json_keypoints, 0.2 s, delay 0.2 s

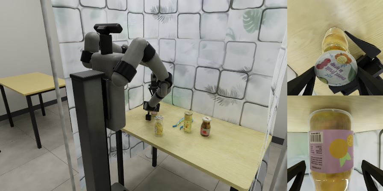R 490 75 74, 87 28 -41, -31 95 1, 84. L 494 73 163, -1 -1 -100, -51 -86 1, 59. Camera -630 -764 681, 72 61 -34, 65 -76 0
{"right": {"points": [386.4, 41.0, 122.7, 506.5, 25.8, 73.4, 474.5, 124.4, 74.1]}, "left": {"points": [494.8, 74.3, 282.5, 473.6, 39.6, 163.0, 513.7, 107.1, 162.1]}}

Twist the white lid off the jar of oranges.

{"right": {"points": [379.5, 35.2, 135.8, 498.6, 23.0, 82.9, 465.3, 122.2, 88.6]}, "left": {"points": [496.1, 75.7, 284.6, 483.8, 55.9, 165.4, 503.2, 88.7, 164.0]}}
